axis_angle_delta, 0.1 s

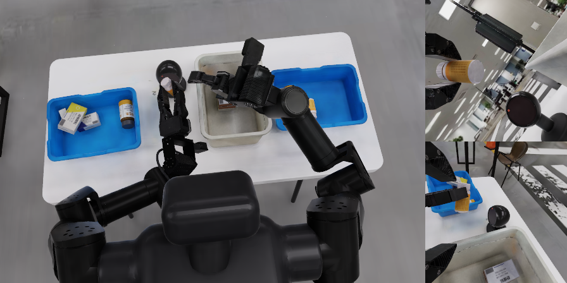R 503 -20 310, 46 52 -72, -19 -74 -65, 98. L 534 79 270, 100 6 8, 0 82 -57, 35. Camera -43 -14 1296, 35 -2 -94, -10 -100 -2

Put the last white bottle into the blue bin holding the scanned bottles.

right position: -1.0 1.2 1.1; rotation: 0.96 0.21 -0.19 5.9; gripper: 9.8
left position: -1.5 -3.2 2.2; rotation: -0.81 -0.45 -0.38 10.6; gripper: 0.0
